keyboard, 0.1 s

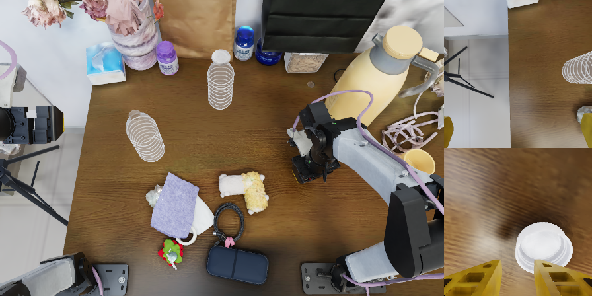R 242 819 259, 0 100 -2, 93 0 37, 25. L -351 549 271, 0 88 48, 100 0 -1, 94. Camera 852, 2 93 37, 100 -2 0

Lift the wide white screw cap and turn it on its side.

R> f2 x1
